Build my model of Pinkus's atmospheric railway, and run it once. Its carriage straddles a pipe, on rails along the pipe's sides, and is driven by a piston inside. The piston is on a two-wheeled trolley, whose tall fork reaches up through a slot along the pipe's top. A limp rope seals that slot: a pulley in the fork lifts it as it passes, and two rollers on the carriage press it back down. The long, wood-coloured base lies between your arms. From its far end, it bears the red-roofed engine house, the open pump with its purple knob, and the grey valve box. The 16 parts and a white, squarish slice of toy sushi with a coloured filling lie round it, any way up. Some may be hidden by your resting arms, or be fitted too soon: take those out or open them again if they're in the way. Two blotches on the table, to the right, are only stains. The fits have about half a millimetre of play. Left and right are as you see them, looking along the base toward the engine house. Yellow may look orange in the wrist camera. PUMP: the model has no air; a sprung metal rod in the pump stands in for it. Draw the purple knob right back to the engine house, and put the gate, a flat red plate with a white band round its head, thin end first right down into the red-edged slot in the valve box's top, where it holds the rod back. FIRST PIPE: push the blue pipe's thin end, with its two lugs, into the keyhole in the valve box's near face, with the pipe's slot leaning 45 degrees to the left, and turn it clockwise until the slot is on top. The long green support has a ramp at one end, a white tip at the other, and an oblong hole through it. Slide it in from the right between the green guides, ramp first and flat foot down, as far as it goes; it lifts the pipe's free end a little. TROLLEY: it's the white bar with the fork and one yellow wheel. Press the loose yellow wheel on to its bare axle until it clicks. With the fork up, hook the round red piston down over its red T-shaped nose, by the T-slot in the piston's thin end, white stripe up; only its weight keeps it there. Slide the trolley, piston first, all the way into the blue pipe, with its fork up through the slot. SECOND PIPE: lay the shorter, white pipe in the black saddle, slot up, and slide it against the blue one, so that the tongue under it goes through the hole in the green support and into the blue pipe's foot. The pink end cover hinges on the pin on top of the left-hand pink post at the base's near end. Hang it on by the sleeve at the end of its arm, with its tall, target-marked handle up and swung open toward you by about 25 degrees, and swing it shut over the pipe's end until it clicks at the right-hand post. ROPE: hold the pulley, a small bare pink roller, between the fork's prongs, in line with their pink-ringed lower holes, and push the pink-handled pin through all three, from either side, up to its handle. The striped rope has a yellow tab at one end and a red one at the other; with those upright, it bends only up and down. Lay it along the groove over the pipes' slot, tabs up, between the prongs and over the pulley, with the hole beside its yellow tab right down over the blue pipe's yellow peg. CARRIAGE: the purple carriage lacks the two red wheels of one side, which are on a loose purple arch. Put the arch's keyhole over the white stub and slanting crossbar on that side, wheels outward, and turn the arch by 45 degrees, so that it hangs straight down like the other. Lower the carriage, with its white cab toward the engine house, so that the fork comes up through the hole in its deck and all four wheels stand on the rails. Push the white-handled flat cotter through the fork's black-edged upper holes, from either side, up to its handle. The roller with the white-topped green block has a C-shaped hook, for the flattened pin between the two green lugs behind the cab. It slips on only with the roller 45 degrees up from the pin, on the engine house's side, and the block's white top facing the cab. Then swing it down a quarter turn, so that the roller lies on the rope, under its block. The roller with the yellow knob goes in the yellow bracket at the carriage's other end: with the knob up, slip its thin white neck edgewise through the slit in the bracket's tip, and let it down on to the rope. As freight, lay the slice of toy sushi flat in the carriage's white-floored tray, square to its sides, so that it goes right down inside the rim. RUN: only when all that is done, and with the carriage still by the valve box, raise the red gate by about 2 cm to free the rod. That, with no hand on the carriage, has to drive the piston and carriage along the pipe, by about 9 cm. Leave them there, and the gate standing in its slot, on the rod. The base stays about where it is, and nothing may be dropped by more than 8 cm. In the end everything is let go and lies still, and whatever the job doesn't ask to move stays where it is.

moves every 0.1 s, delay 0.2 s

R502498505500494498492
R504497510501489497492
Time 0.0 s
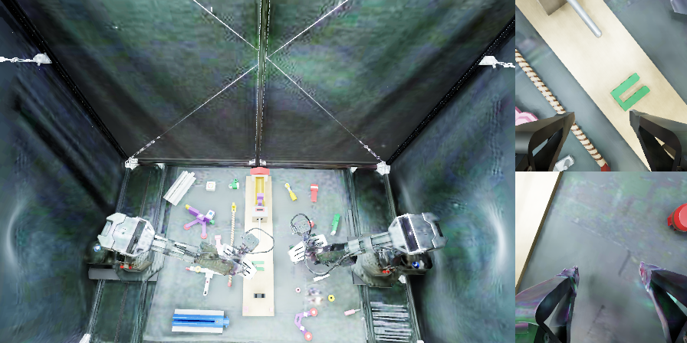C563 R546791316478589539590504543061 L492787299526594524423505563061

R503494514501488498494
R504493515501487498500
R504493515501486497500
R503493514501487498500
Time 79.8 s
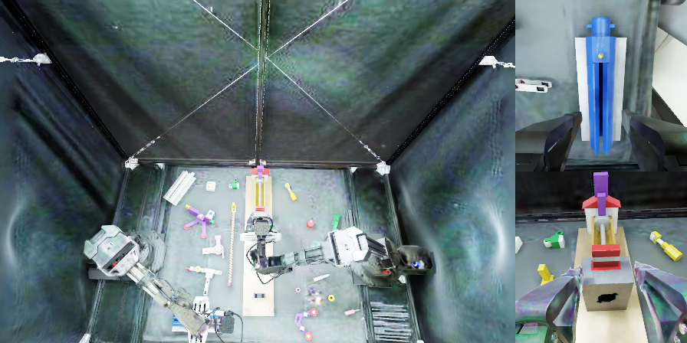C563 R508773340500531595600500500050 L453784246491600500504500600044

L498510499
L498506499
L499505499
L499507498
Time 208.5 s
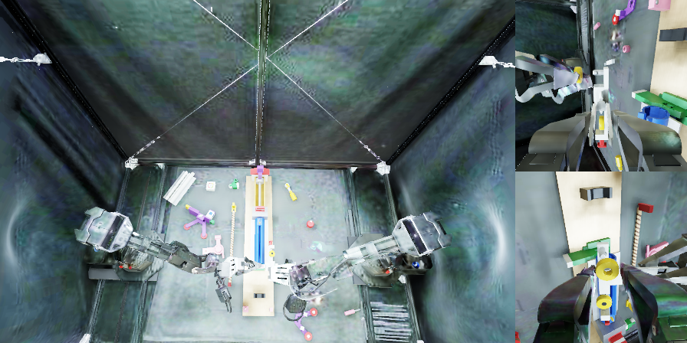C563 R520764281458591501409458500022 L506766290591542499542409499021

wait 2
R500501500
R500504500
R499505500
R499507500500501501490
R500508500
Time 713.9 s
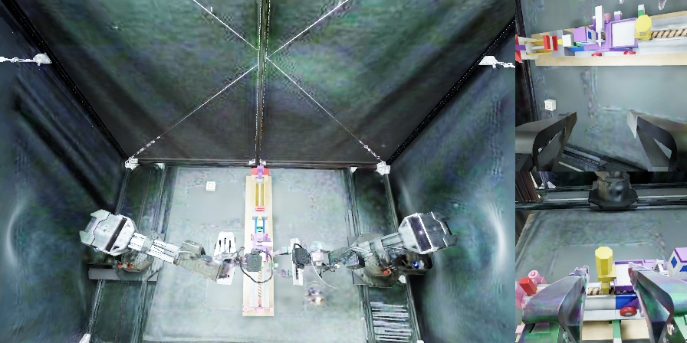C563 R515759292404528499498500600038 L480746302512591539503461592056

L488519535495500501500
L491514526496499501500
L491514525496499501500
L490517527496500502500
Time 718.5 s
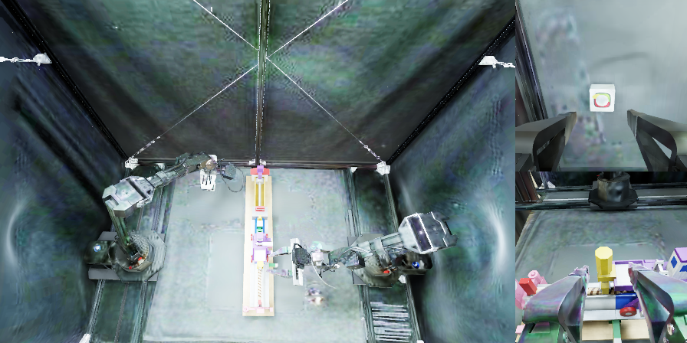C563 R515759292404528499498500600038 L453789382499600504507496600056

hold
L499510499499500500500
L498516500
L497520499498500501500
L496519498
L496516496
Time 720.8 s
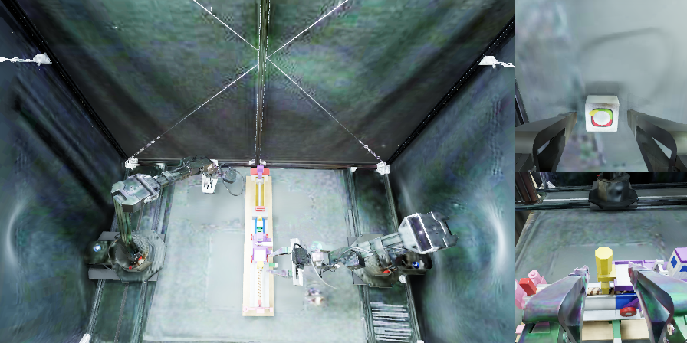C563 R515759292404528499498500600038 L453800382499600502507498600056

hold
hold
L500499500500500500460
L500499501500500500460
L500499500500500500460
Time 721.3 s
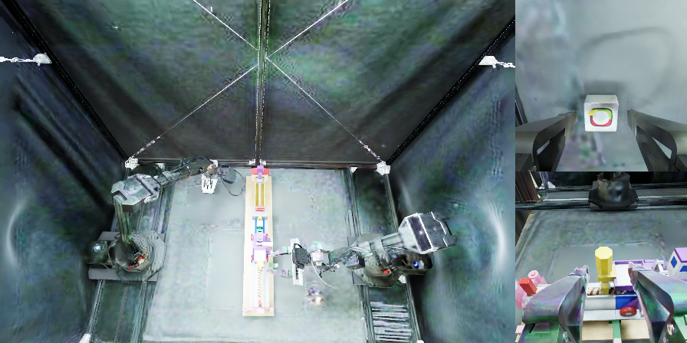C563 R515759292404528499498500600038 L452800382499600502507498600050

L500500500500500500465
L500499500500500500465
L500499501500500500465
hold
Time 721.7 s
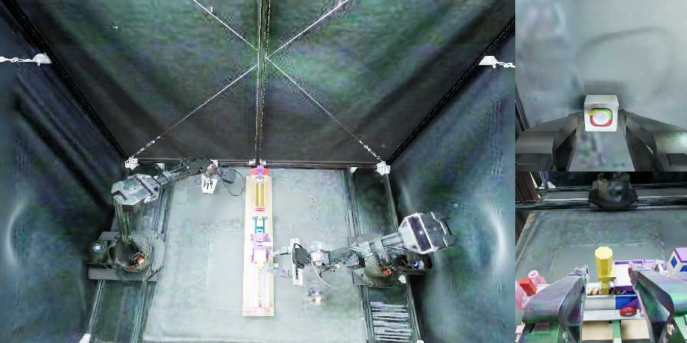C563 R515759292404528499498500600038 L452800382499600502507498600036

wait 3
R502503502497500499500 L501494500
R505505504494501498500 L501488500
R507507508493502498500 L502482500
R509508510493502497500 L503478501
R509507509493501497500 L504476502
R507506508494501498500 L504481501
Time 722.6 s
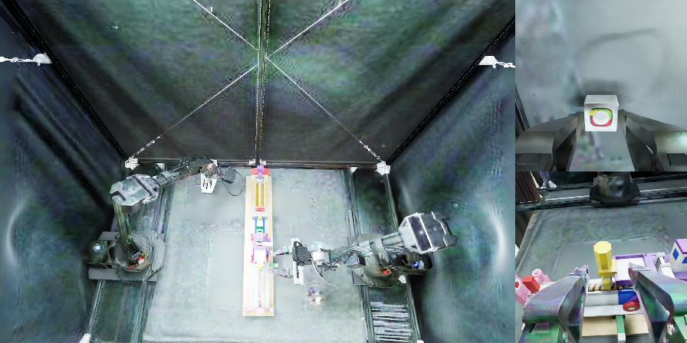C563 R516761292405530497499507600038 L451798381497600500507500600036

R506506507495501498500 L507483498501503498490
R507506507495501498500 L509483495501505498490
R508506507495501498500 L511481492501506498490
R508506508495501497500 L512482490501507499490
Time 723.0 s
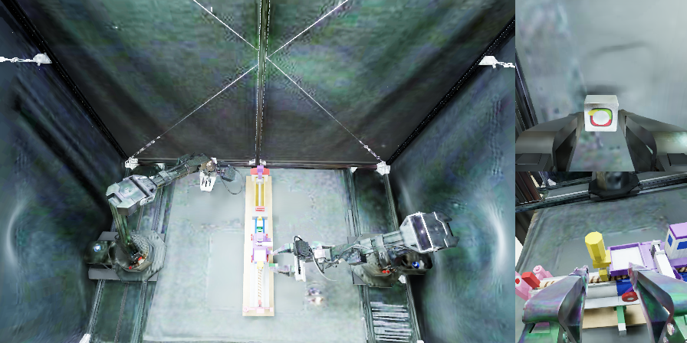C563 R518763294405532495500514599038 L451793381497600500508500600036

R507505508494501497500 L513482490501507499490
R507506508494502497500 L512482490501507499490
R508507507495502498500 L512482490502507498490
R506505505497501499500 L509486494502505498490
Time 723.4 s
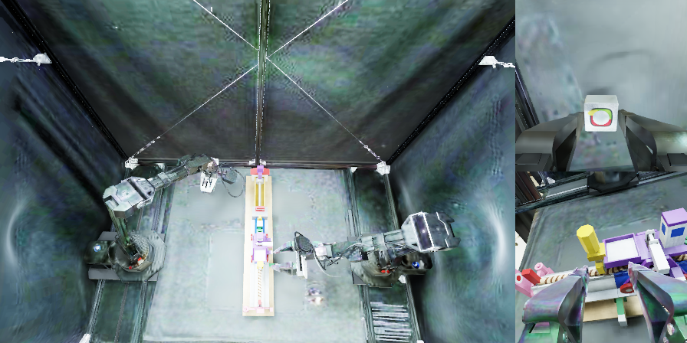C563 R520764296406535494502522598038 L454789378497600500515500599036

R506505505496501498500 L510486493501505498490
R506505506495501498500 L510486491501505499490
R507506507495501497500 L512484489501507499490
R507506508495501498500 L513483489501508498490
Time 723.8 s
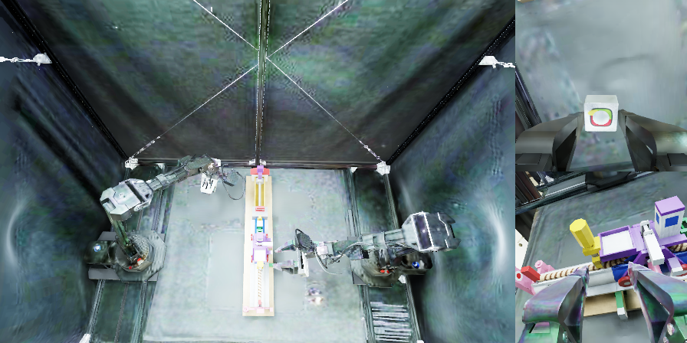C563 R522766297407536493503527596038 L455785376498600501521500598036

R508506508495501498500 L512484489501507498490
R508507507495501498500 L512483489501507498490
R508507507494501497500 L512484489501507499490
R505504505496501498500 L510487492501505499490
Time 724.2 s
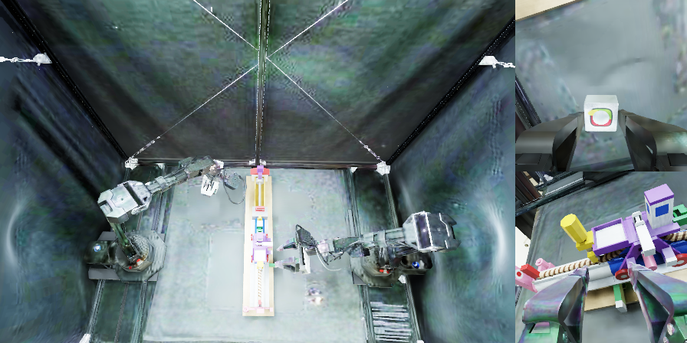C563 R524768299408538491504533594038 L458781372498600501528500596036

R503503504 L510487492501505498490
R502502502 L510486491501506498490
R503502502 L512484490501507498490
R503502502 L512483488501508499490
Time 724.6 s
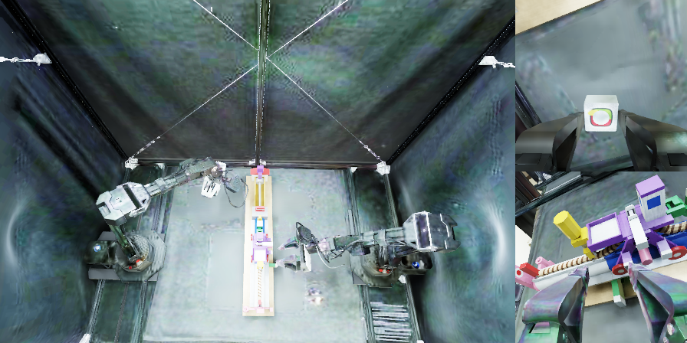C563 R525769300409539490506537593038 L460778369498600501534500594036

R502502502 L513483487501508499490
R502502502 L512483488501507499490
L511484488500507498490
L509488492501505498490
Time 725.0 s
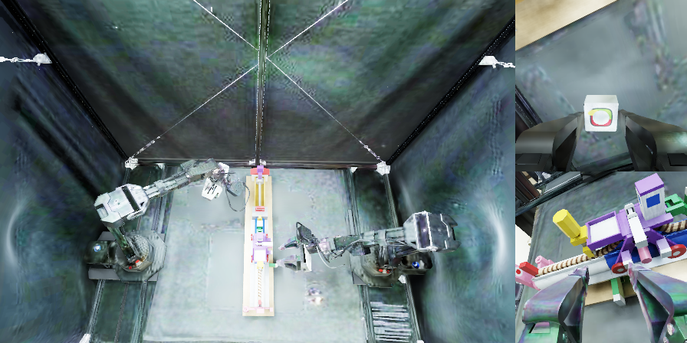C563 R525769300409539490506537593038 L462774365498600501541500591036

L509488492501505498490
L511486490501506499490
L512483488501507499490
L512484487500508499490
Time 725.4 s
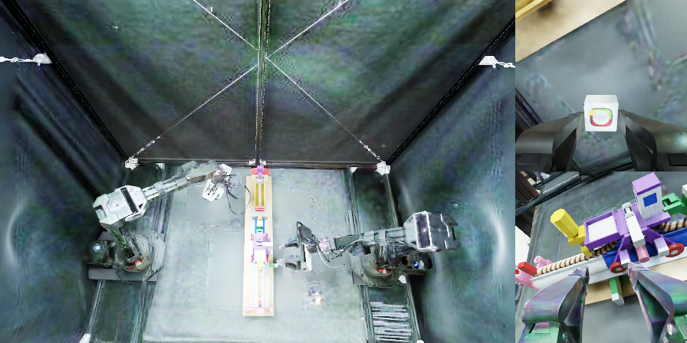C563 R525769301409540490506537593038 L464771363498600501546500589036

L511483487500508498490
L511484487500507498490
L511484487501507498490
L510487490501505498490
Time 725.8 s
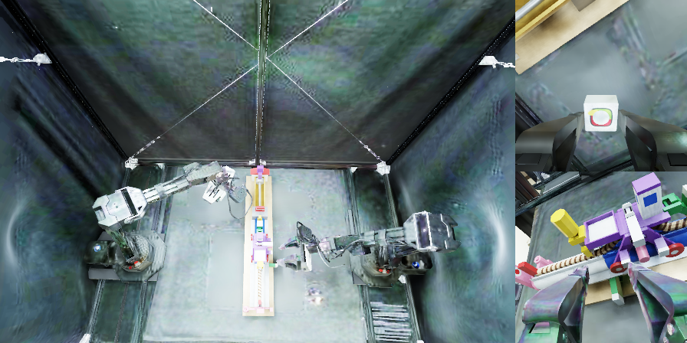C563 R525769301409540490506537593038 L467767359498600501553501585036

L509487491501505498490
L510486491501506498490
L511484488500507499490
L512484487500508499490
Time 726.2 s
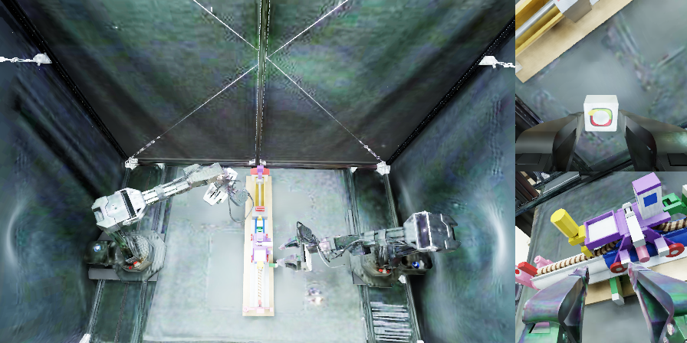C563 R525769301409540490506537593038 L469764356498600501558500582036

L511485486500508499490
L511485486500508498490
L511486486500507498490
L509488491501505498490
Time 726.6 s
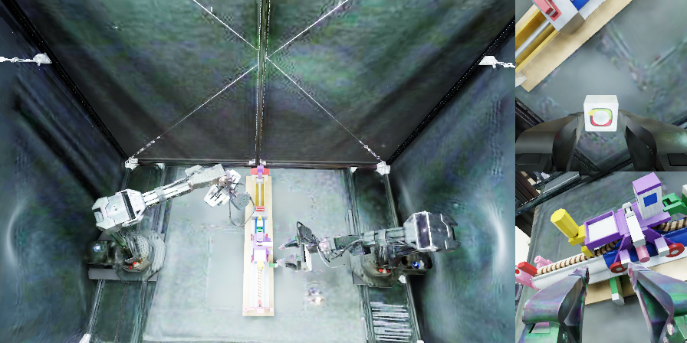C563 R525769301409540490506537593038 L471760353498600501564500577036

L509489489501505498490
L510488488501506499490
L511487486500508499490
L512487485500508499490
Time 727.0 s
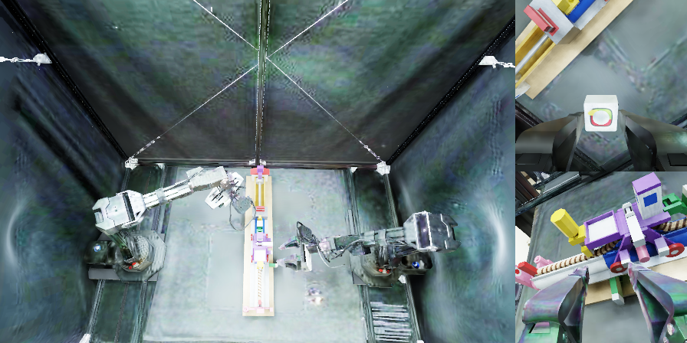C563 R525769301409540490506537593038 L473757350499600501568500573036

L512488485500508499490
L512490485500508499490
L511493486500507499490
L511495486500507499490
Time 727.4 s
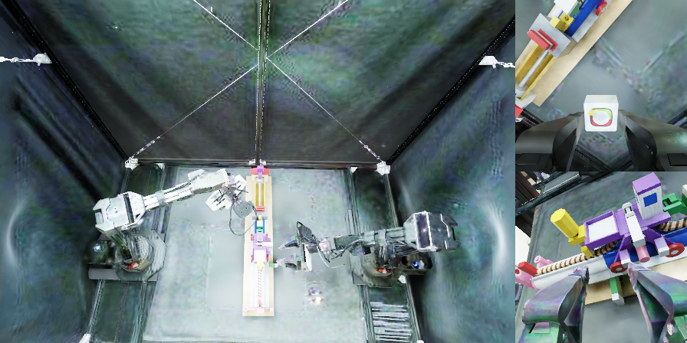C563 R525769301409540490506537593038 L476753345499600502574500567036

L512497485499507500490
L514497484499508500490
L514497482499508500490
L514497482500508499490
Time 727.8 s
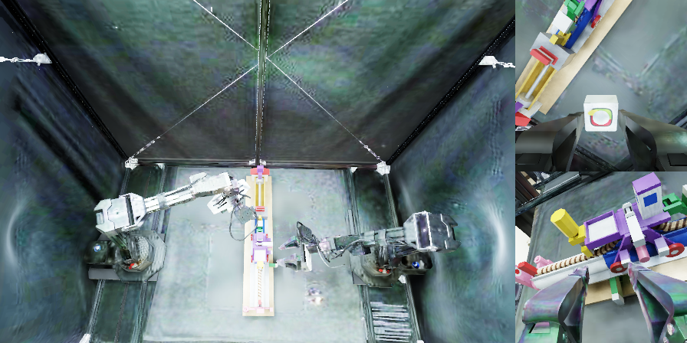C563 R525769301409540490506537593038 L479751342500600502579499561036

L513497482500509499490
L511498486500507500490
L511500486500506500490
L511501485500507500490
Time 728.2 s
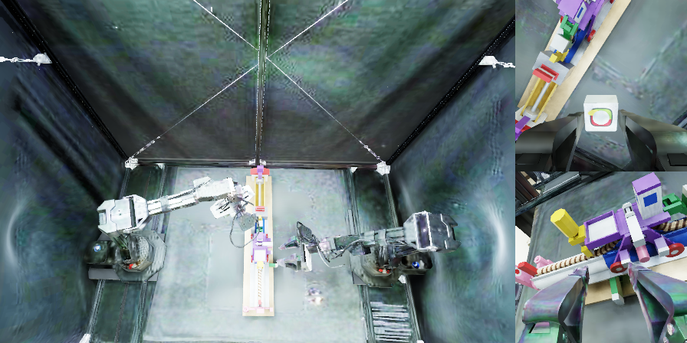C563 R525769301409540490506537593038 L482750337500600502584499554036

L513502483500508500490
L513502482500508500490
L513502483500507499490
L513503483499507499490
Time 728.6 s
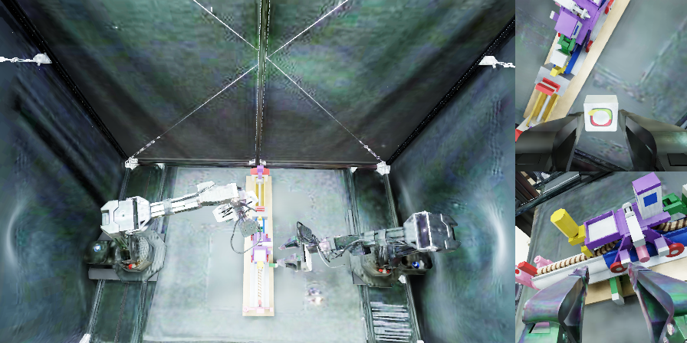C563 R525769301409540490506537593038 L485750332500600502588499548036

L513502483499507500490
L513503483500508500490
L512503482500508500490
L512503482500508500490
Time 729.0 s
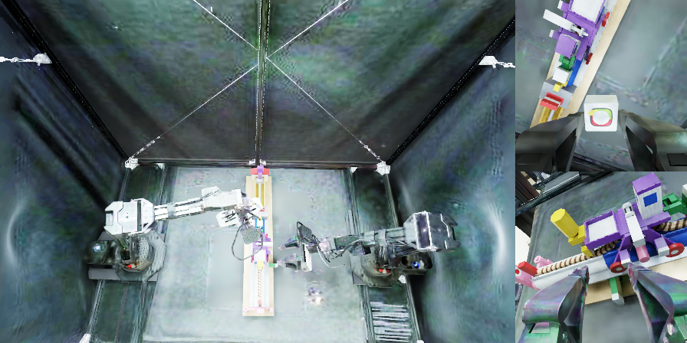C563 R525769301409540490506537593038 L488751328500600501591500541036

L512503482500507499490
L513503482500507499490
L513503482499508499490
L513504482499508500490
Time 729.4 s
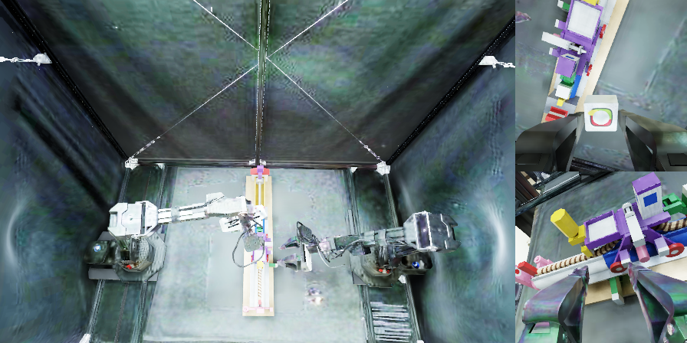C563 R525769301409540490506537593038 L491752323500600501594500534036

L509502487500505500490
L509502485500505499490
L510502484500506499490
L512503483499507499490
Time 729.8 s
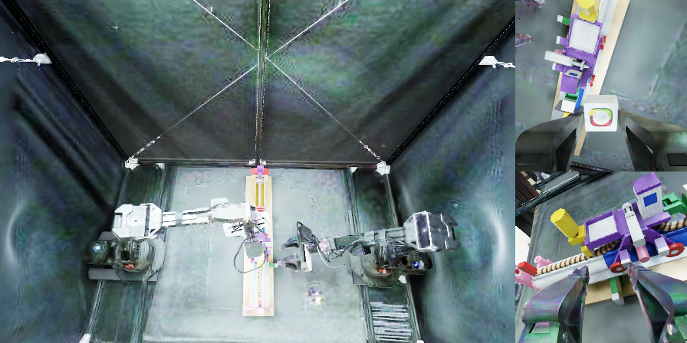C563 R525769301409540490506537593038 L494753319500600501596500528036

L512503482499508499490
L512503482500508500490
L512502481500507500490
L512503482500507500490
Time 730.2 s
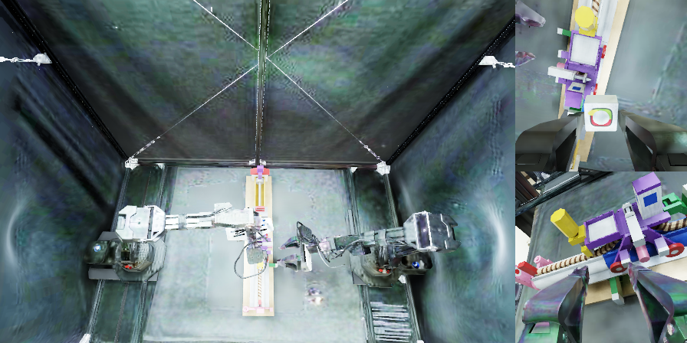C563 R525769301409540490506537593038 L497754315500600501598500521036

L509502486500506499490
L508501487499505499490
L508501487499504499490
L508501487499505499490
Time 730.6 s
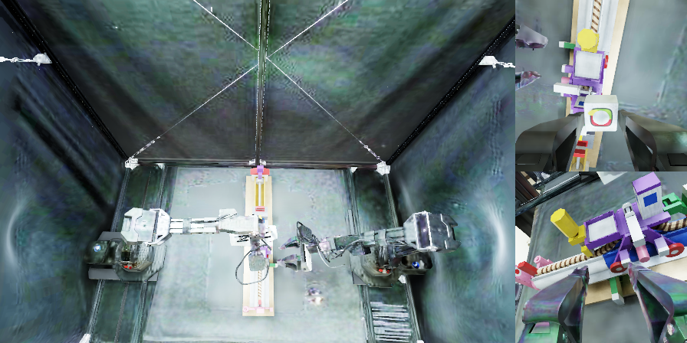C563 R525769301409540490506537593038 L500756311500600501599500514036

L508501486500505500490
L507501487500505500490
L506501488500504499490
L506501489500504499490
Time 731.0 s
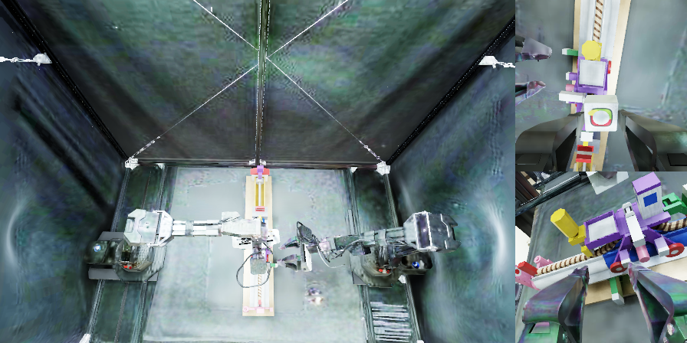C563 R525769301409540490506537593038 L502756308500600501599500510036

L506500490500504499490
L506500490500504499490
L505500491499503500490
L505500490
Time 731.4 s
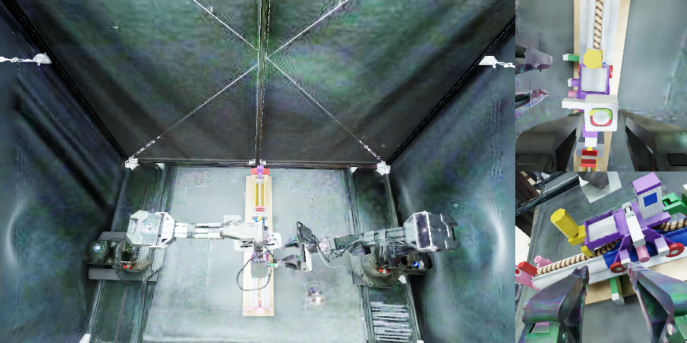C563 R525769301409540490506537593038 L503757306500600501600500507036

L504500490499503500490
L505500490500503499490
L505499490500504499490
L505500490500504499490
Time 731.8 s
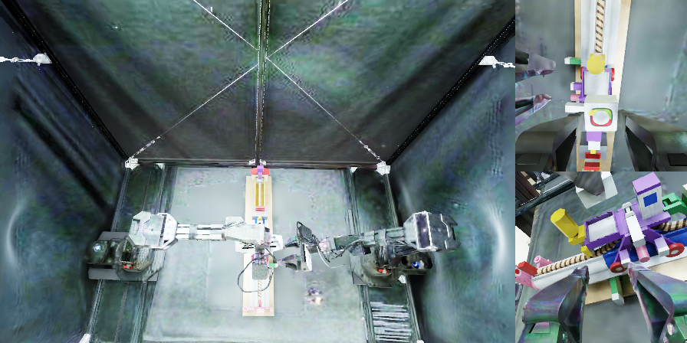C563 R525769301409540490506537593038 L504757304500600501600500505036

L505499490500503499490
L505500491499503499490
L504500491499503500490
L503500492
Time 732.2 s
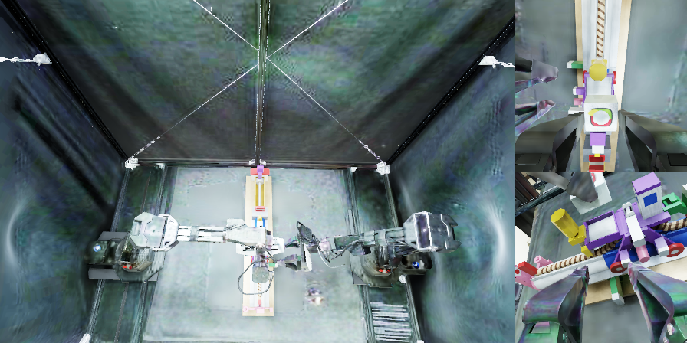C563 R525769301409540490506537593038 L505757303500600501600500502036

L502499494
L502499494
L502499494
L502498495
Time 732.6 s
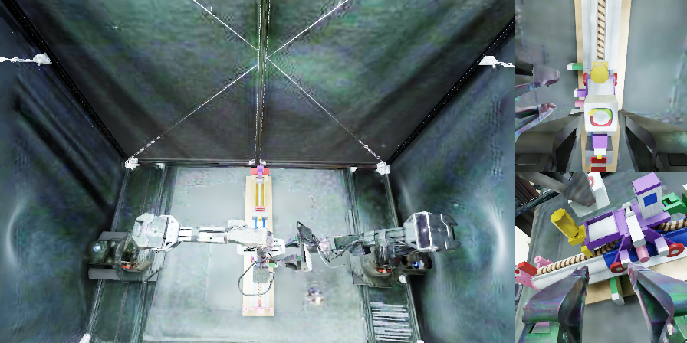C563 R525769301409540490506537593038 L506758302500600501600500501036

L501499495
L500500497
hold
hold
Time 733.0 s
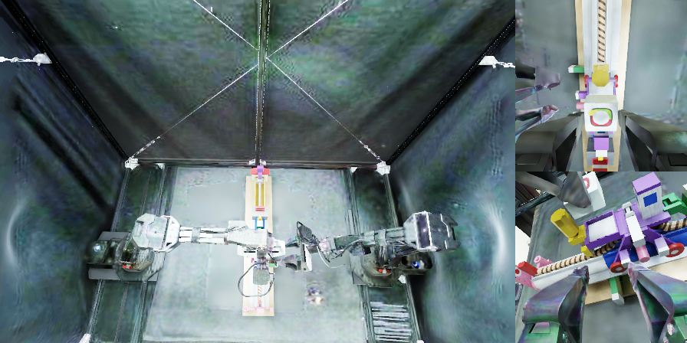C563 R525769301409540490506537593038 L506757301500600500600500500036

hold
R499500499504501501500 L500504499
R500500499508502501500 L500508499501500499490
R500501496509501501500 L500512499
R501502495508501500500 L498513500
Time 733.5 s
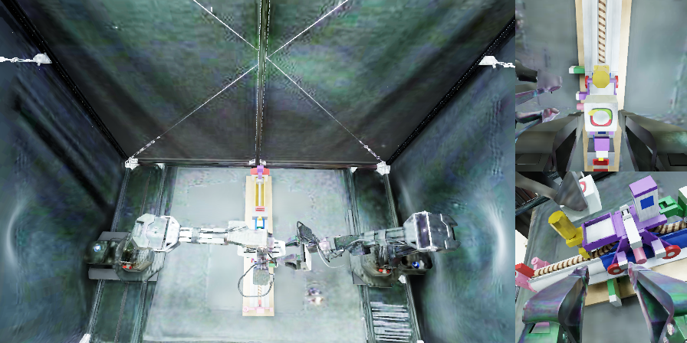C563 R525769302408539493507534594038 L507758301501600500600499500036

R502502497505501500500 L498508501
R502502497504501499500 L498507501
R502503498505501499500 L497507501
R501502496506500500500 L497508501
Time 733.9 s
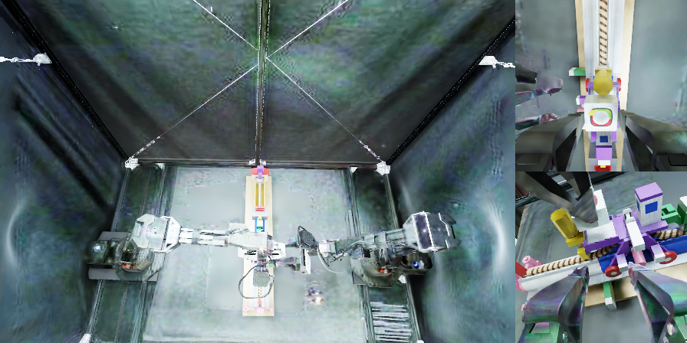C563 R525769301408539498508525596038 L507761300501600501600499499036

R501501496505500501500 L497508501
R502501497505501500500 L497507501
R502501497505501500500 L497507501
R502501497504500500500 L497506501
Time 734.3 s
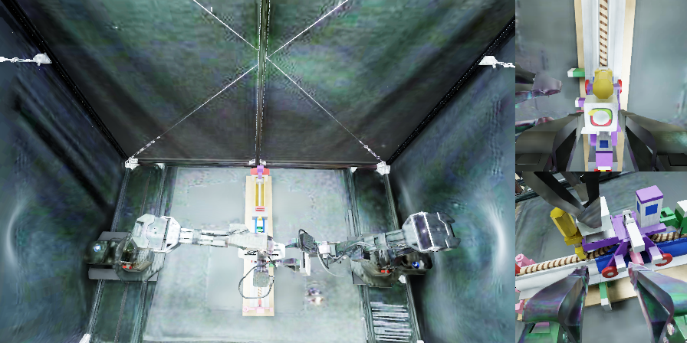C563 R525769301408538502509518598038 L507764300501600501600499499036

R502501497 L498504501
R501502497508501500500 L497502501
R501503495515502501500 L497501501
R501503493518503501500 L497502501
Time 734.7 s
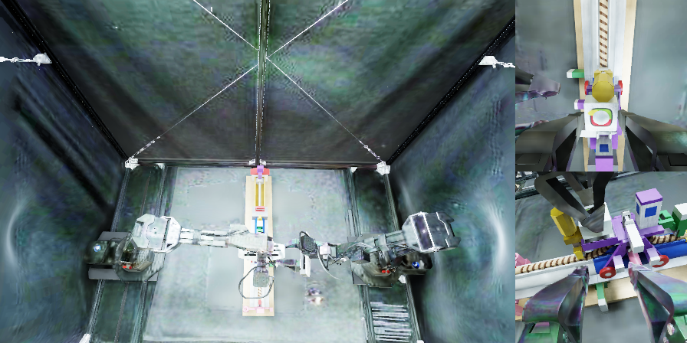C563 R525769301408538505511512599038 L507765300501600501600499499036

R502503495518504502500 L497501501
R501503497518504502500 L498500501
R501502497519504502500 L499498500
R500501497519504502500 L500497500
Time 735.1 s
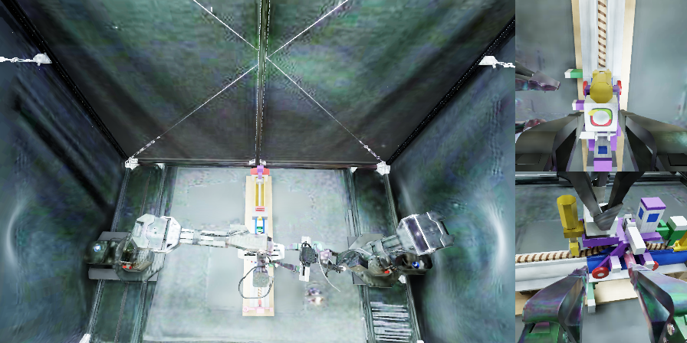C563 R525770299407534516513489599038 L507766300500600501600500499036

R499501496519503502500 L500497500
R497499496518503503500 L499498501
R497499495518503503500
R497498495512502503500
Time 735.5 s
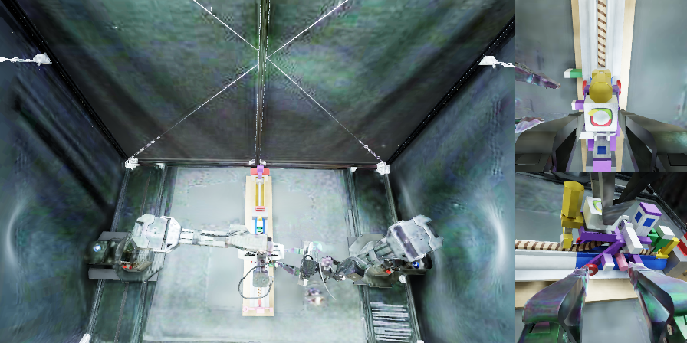C563 R526772299408528528517465592038 L506766300500600501600500499036

R498497496505501502500
R498497497
R498497496
R498497496
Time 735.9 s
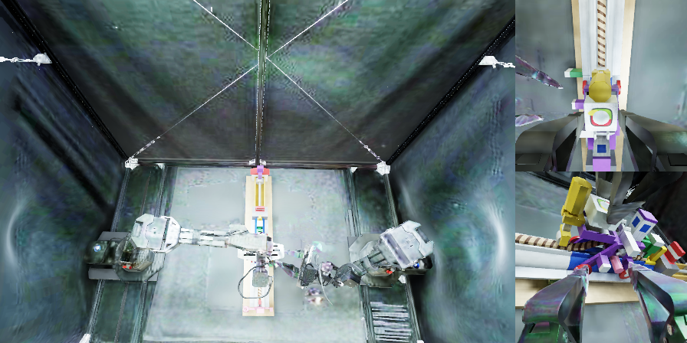C563 R526772299409522534520453586038 L506766300501600501600499499036

R497497496
R498498497
R499498498
R499499498
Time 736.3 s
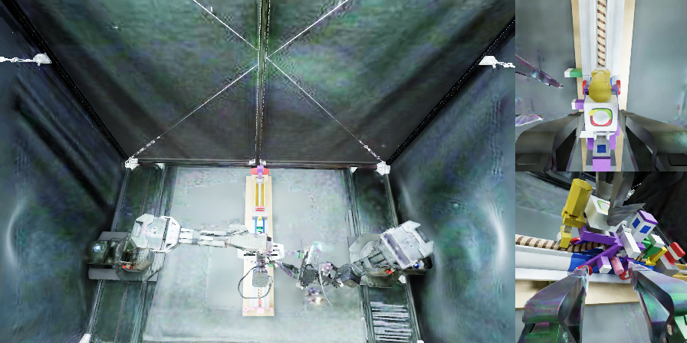C563 R525772299409522534521453586038 L506766300501600501600499499036

hold
hold
hold
hold
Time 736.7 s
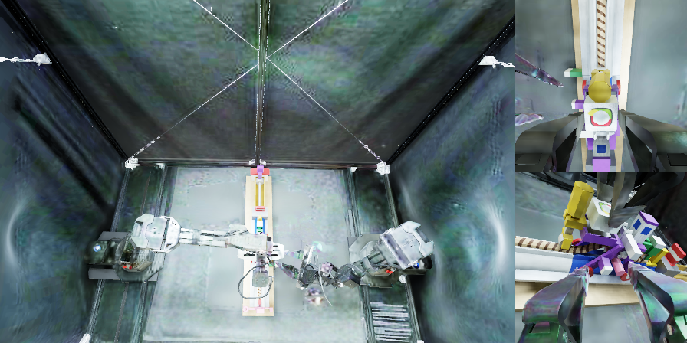C563 R525771298408522534520453586038 L506766300501600501600499499036

L500500500500499499490
L500500500500498498490
L501502501
L500504500
L500505500
L500505500
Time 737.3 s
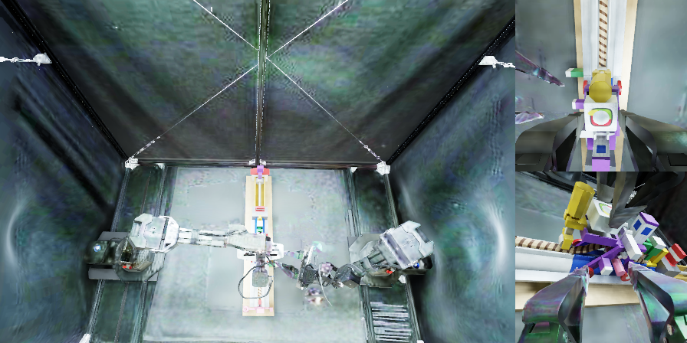C563 R525771298408522533520453586038 L506766300502600501600498501036

L500506500
L500506500
L500504500
L500504500
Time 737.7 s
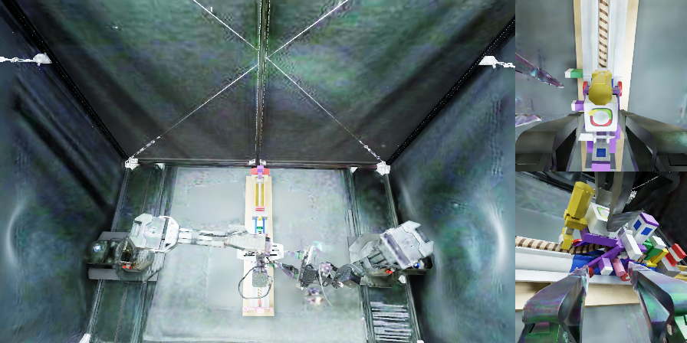C563 R525771298408522533520453586038 L506767300502600501600498501036

L499502500
L500502500
L499502500
hold
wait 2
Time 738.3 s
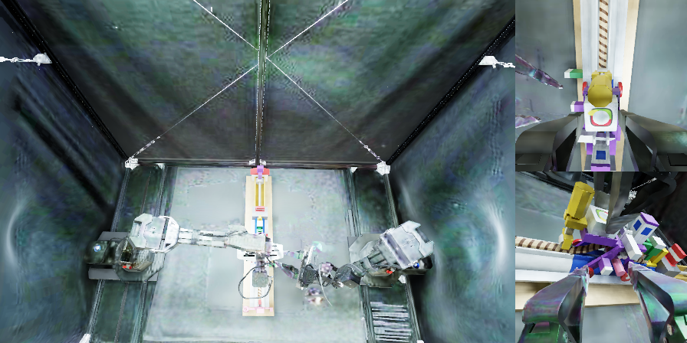C563 R525771298408522533520453586038 L506768301502600501600498501036

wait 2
L500500500500500500516
L500498500499500500516
L500498499499500500514
hold
L501492501
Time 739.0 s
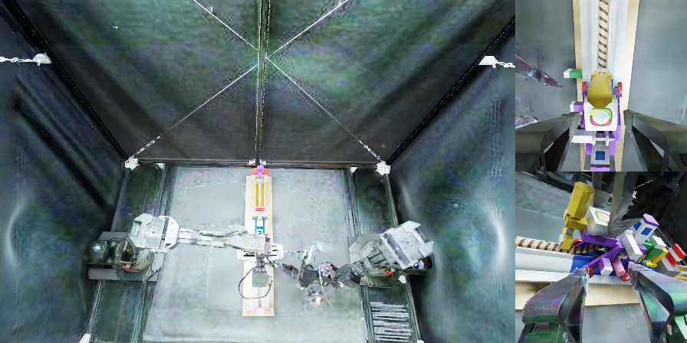C563 R525771298408522533520454586038 L506768300502600501600498501049

L500486501
L501475501
L501466501
L502473501
